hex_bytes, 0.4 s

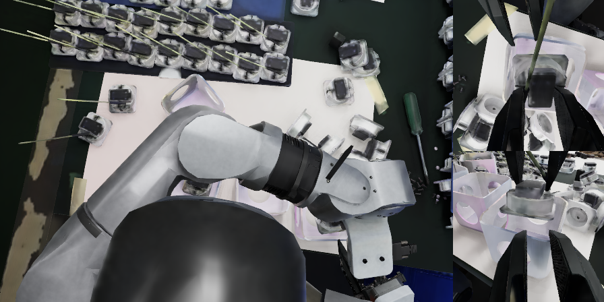R 180 623 -25, -37 18 91, 93 0 38, 17. L 158 592 17, 1 99 -12, -99 -1 -14, 22. Camera 703, 0 98 18, 100 0 0

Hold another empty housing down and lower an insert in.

800800800800800800CCE7C982A9D08028097F4C54
